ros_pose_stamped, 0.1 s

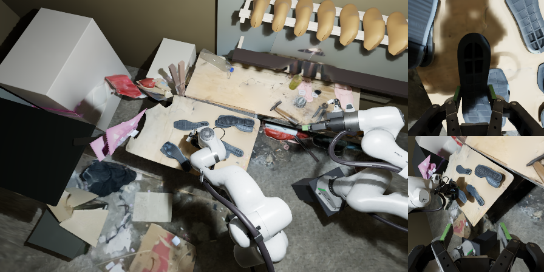R 401 -155 392, 36 60 -71, -1 -76 -65, 86. L 562 316 98, -2 3 -100, 62 -78 -3, 50. Camera 380 416 1349, 20 -10 -98, -43 -90 0
right_pose: {position: {x: 0.4008, y: -0.1547, z: 0.3922}, orientation: {x: -0.923, y: 0.070, z: -0.172, w: 0.337}}
right_gripper: {position: 0.0856}
left_pose: {position: {x: 0.5617, y: 0.3163, z: 0.0977}, orientation: {x: -0.945, y: -0.328, z: 0.005, w: 0.015}}
left_gripper: {position: 0.0501}

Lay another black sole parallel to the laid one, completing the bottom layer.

left_pose: {position: {x: 0.5084, y: 0.3101, z: 0.0937}, orientation: {x: -0.947, y: -0.321, z: -0.004, w: 0.013}}
left_gripper: {position: 0.0106}
